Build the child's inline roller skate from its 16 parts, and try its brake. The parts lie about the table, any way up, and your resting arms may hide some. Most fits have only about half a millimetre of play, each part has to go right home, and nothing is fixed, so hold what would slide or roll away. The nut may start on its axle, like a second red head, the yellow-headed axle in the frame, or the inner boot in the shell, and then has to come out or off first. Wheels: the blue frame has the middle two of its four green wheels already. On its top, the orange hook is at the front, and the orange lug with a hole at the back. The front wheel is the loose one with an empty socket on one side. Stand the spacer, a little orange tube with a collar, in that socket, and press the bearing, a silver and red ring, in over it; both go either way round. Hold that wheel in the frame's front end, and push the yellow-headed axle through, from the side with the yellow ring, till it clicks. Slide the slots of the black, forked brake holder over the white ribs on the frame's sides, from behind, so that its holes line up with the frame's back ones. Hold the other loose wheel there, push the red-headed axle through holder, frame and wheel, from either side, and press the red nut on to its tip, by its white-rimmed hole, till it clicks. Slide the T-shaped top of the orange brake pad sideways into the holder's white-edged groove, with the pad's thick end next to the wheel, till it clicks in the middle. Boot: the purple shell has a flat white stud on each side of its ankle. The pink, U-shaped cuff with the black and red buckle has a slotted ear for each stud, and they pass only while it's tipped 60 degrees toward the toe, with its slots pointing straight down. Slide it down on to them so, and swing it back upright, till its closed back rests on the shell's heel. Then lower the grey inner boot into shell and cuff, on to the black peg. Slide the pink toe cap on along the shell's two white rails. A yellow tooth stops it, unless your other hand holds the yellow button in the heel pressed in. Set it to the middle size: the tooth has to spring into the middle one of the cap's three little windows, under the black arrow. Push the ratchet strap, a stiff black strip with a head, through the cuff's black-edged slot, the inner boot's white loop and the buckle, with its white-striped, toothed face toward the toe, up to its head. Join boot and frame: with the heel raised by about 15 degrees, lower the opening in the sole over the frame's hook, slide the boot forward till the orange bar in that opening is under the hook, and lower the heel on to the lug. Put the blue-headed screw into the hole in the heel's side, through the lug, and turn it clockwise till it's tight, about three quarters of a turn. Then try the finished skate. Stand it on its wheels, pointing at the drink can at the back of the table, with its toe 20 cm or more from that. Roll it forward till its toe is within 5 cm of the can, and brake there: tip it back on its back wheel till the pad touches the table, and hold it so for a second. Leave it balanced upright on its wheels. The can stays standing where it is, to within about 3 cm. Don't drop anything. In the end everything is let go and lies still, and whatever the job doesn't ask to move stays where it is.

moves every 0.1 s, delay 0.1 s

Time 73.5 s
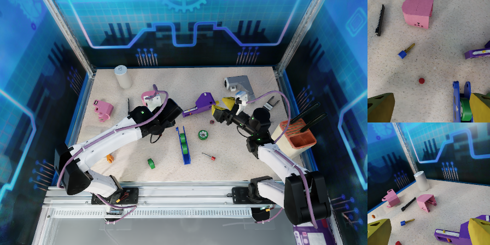C561 R534679373427501568565530569069 L473689361490578562597494523070

L466503492490499500500
L468506491490500500500
L466510491489501500500
L458510493488499499500
L468508493490500499500
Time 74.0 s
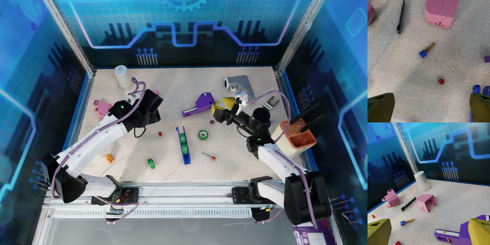C561 R534679373427501568565530569069 L457687361488583554595495529070

L471511492490501498500
L470515493489501497500
L461517494488499497500
L473513493491501497500
L476516492491503497500
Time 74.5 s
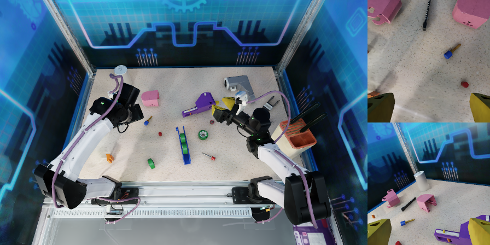C561 R534679373427501568565530569069 L441689361485588545593497537070

L474519493491502496500
L465522494490500496500
L476517495492501496500
L480518496493503495500
L478522498493503495500
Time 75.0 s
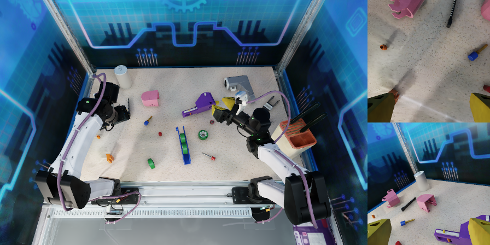C561 R534679373427501568565530569069 L427693359485592536591499541070

L470527498492500495500
L479522501494501496500
L482524505495502495500
L480528507495502495500
L471534506494500494500
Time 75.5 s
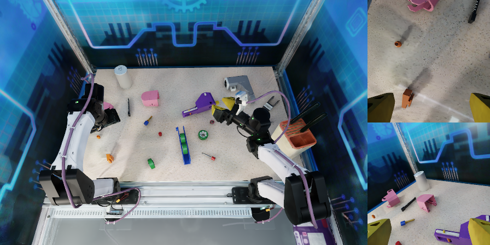C561 R534679373427501568565530569069 L416699357486595527589501545070

L480528507496501495500
L481528508497502495500
L480529509498502495500
L474534508497500495500
L482529507498501495500
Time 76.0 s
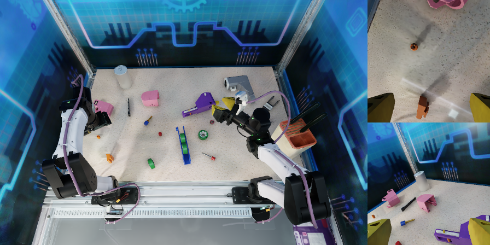C561 R534679373427501568565530569069 L404707357487597519587502548070

L487526508499502496500
L489524508500502496500
L488526506499501495500
L489526505498500495500
L494521505499501496500
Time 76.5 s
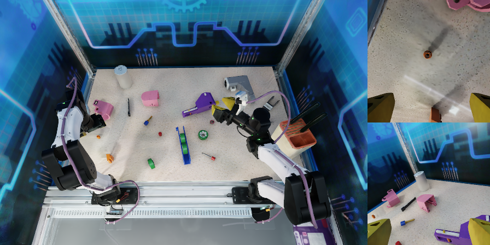C561 R534679373427501568565530569069 L396715357488598515587504550070

L497519505500501496500
L498518504501501496500
L497519503500500496500
L497520503500500495500
L498519504500500495500
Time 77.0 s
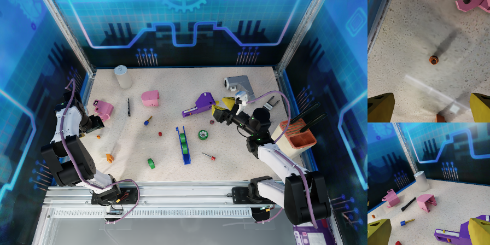C561 R534679373427501568565530569069 L393718358488598513587504550070

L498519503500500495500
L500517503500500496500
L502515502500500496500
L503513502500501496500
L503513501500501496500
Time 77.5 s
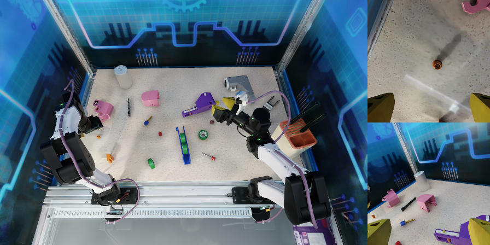C561 R534679373427501568565530569069 L391720358488598513586504550070

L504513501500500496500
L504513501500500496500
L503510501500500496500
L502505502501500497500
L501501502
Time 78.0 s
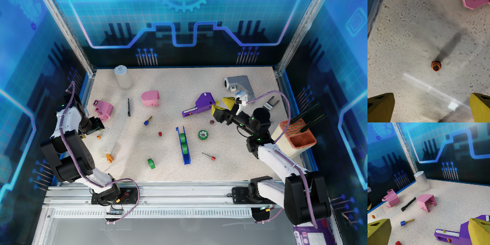C561 R534679373427501568565530569069 L392723358491599512586502550070

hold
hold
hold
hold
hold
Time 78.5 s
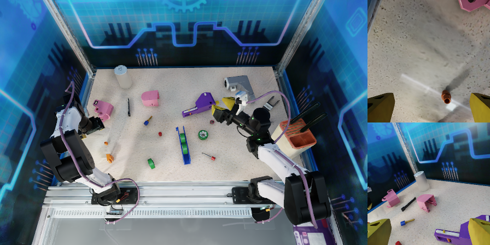C561 R534679373427501568565530569069 L392723359492599513587500550070

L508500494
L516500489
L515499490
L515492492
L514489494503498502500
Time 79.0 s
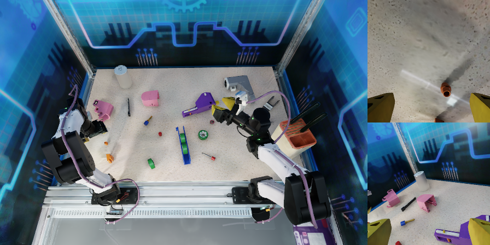C561 R534679373427501568565530570069 L395726355494599510587500549070

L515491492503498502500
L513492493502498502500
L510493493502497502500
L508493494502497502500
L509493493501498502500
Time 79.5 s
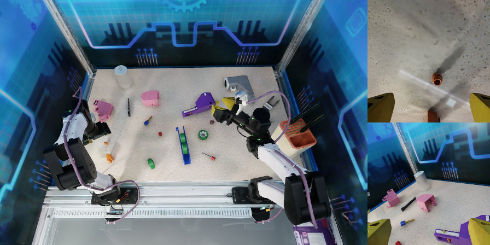C561 R534679373427501568565530570069 L401725353494599512587500549070

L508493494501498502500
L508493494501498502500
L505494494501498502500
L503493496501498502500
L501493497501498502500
